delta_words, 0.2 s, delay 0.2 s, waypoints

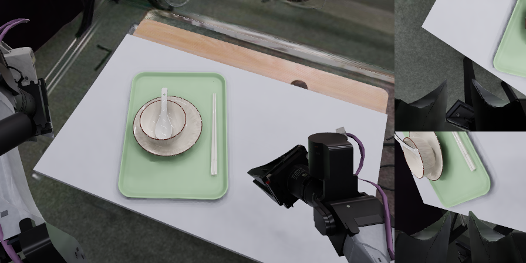R 123 664 259, -34 70 62, 52 69 -50, 22. L -302 592 319, -10 92 39, 97 0 23, 29. Camera 837, 0 88 48, 100 0 0

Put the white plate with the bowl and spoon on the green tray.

R right 35 up 32 near 20 tipaway 1 ccw 3 tipright 2 open 1 L up 1 tipaway 0 open 1
